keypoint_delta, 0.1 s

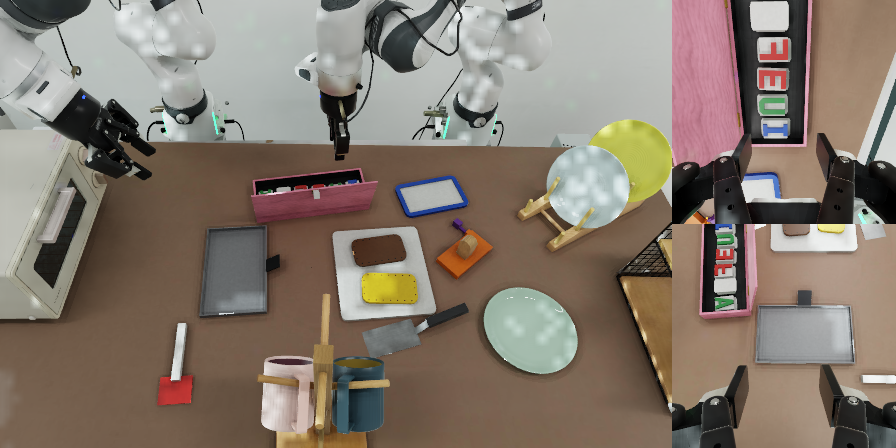R -312 593 561, 54 84 6, 10 1 -100, 54. L 22 746 765, 1 100 -1, -16 1 99, 62. Camera 894, 2 81 59, 100 -3 0

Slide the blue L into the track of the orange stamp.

R500500500499500504501500496 L452507487496499505498500496
